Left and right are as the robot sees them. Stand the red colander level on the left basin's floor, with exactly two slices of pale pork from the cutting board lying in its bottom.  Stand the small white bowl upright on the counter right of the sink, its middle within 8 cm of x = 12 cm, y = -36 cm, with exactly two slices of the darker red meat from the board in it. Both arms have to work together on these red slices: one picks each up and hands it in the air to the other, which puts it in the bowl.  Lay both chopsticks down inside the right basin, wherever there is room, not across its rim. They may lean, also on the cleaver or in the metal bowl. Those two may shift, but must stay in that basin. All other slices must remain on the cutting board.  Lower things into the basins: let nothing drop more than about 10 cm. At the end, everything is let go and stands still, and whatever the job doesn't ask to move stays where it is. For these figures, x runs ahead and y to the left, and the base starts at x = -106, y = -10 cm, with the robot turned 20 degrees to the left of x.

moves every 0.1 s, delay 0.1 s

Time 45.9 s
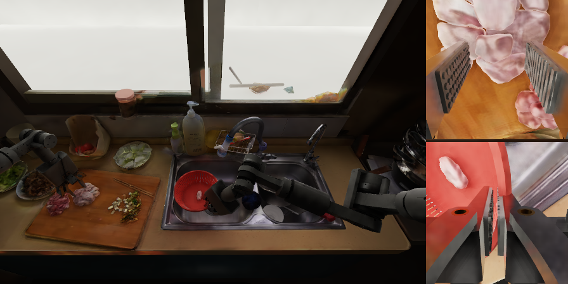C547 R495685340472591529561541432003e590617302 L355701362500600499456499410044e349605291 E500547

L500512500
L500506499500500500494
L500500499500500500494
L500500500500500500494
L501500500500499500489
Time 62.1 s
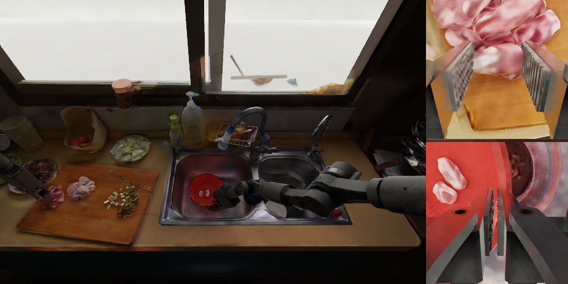C547 R509732368472591531561542432005e568604306 L340687346500600499596500472036e349606275 E500547

R501502499500500499519 L500495500
Re502504496 L500495500
R501495498500500501509e523514494 L500495500
R503490496500500501509 L499495500
R506491492500497499507 L500495500
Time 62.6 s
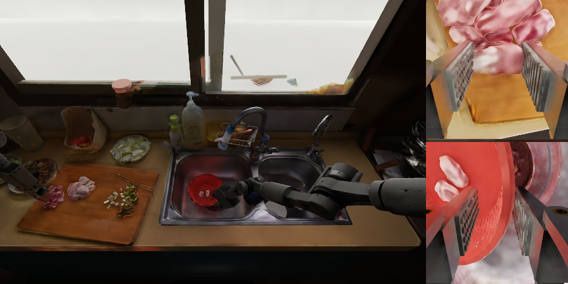C547 R509731367472591530560541431029e572606305 L340684346500600499596500472036e348606275 E500547

R505492496 L500496501
R504492498 L500496501
R503493498 L500497500
R504494498 L500497500
R503494498 L500497500
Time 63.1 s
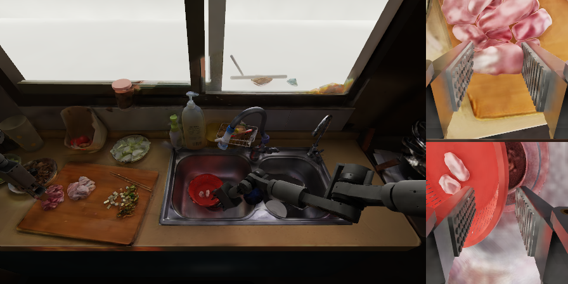C547 R510726365472591530561541432032e584610305 L340681346500600499596500472036e347605275 E500547

R502495498 L500497501
R502496498 L500498501
R502496499 L500498500
R502496499
R502497499 L500499500
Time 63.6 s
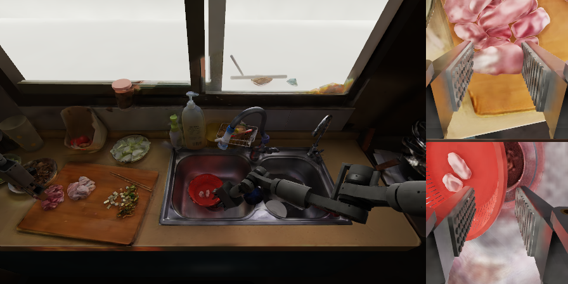C547 R511723364472591530561541432032e589611305 L340680346500600499596500472036e347605275 E500547

R502498499 L500499500
R501497499 L500498501
R501497499
R501497499 L500499500
R502497498 L500498500
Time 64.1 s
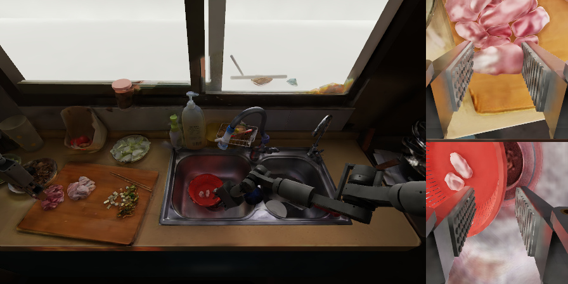C547 R512722363472591530561541432032e591612305 L340679346500600499596500472036e347605275 E500547

R502497498
R502497499 L500499500
R501496499 L500498500
R501496499
hold
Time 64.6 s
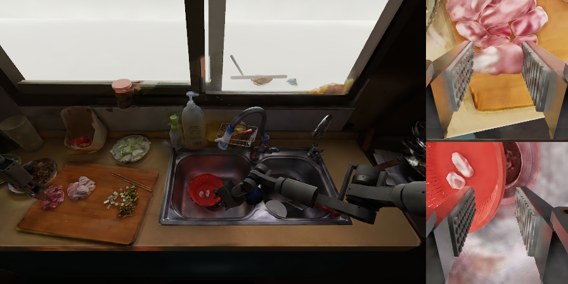C547 R512719362472591530561541432032e593612305 L340678346500600499596500472036e346604275 E500547

hold
Re499497503
Re499497503
hold
hold
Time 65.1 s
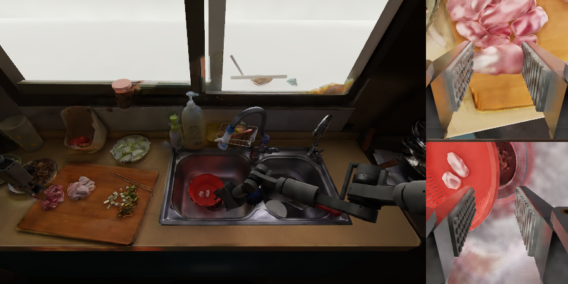C547 R513720361472592529561540432032e594612305 L340678346500600499596500472036e346604275 E500547

hold
R498498501501499499500e500499502
R493490504503493499500e500495507
R486479507505486499500e503489514
R482470509506480497500e503482521
R481463510508475496500e502475527
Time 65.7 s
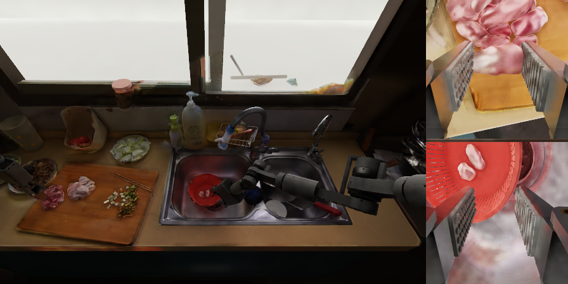C547 R509714363469591530572542445032e595608310 L340678346500600499596500472036e346604275 E500547

R482459507510471495500e504469530
R487458503510468492500e504464532
R493459499510466490500e503459532
R500461496510465489500e504454532
R510465493509466488500e505451529
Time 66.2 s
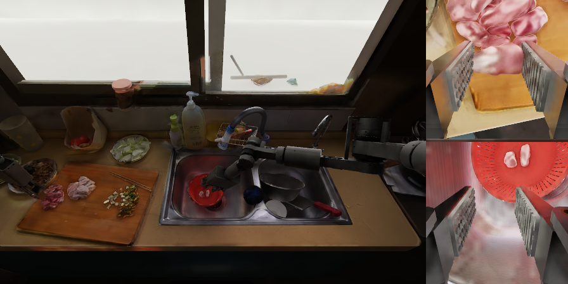C547 R502692363465590525594535503032e596589326 L340678346500600499596500472036e346604275 E500547

R520468492508467487500e505450526
R528472493507469486500e505449522
R534475494506472486500e505450518
R536478495504475487500e505454513
R536481496503479488500e504459510
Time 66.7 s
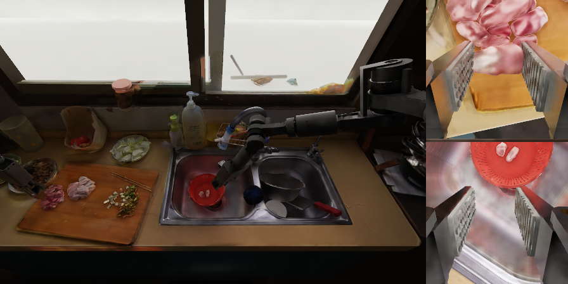C547 R515677358476595517579509560032e599564338 L340678346500600499596500472036e346604275 E500547

R533485498502484490500e503467506
R525488498501489492500e503476504
R514493500501494495500e501486502
R504498501e501495500
hold
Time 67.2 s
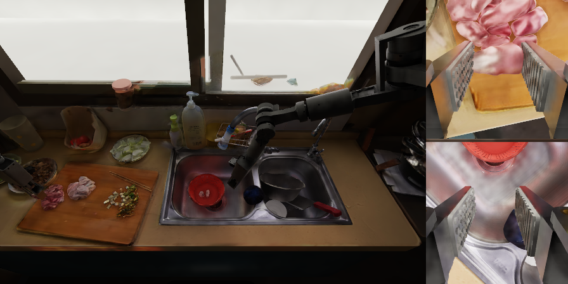C547 R528671357486598516564497576032e600550340 L340678346500600499596500472036e346604275 E500547

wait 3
R501500500e502500500
R503501500500498499500e502501500
R505503501500496498500e502502500
R508504502500495498500e502502500
R510505502500493497500e503502500
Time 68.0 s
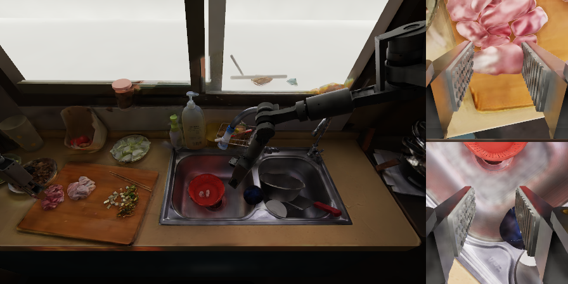C547 R529671357487598515560495580032e601550340 L340678346500600499596500472036e346604275 E500547

R513506502500491495500e503504499
R514506502500490495500e503504499
R516507503499489495500e504504499
R519508503499488494500e504505499
R520508502499486494500e504505499
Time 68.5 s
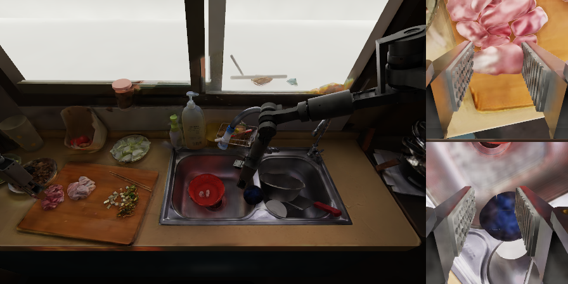C547 R537674358494599513542491590032e602552340 L340678346500600499596500472036e346604275 E500547

R520508501498485494500e504506499
R522508501498485493500e504507499
R523509500497484493500e504507499
R524509500496483493500e505506499
R525508499495482493500e505506499
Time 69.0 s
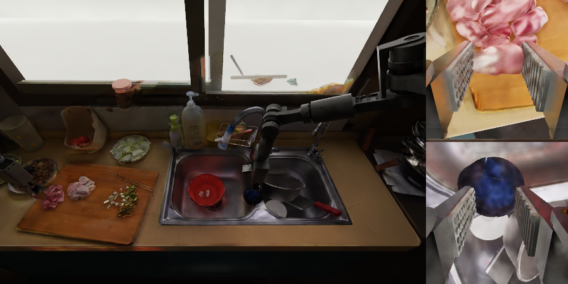C547 R549679359504600508511491599032e605555340 L340678346500600499596500472036e346604275 E500547

R525508498495482494500e506506499
R525508498495482494500e507507498
R526508496494482494500e506507498
R525508495493482495500e506506498
R525507495492483496500e506506498
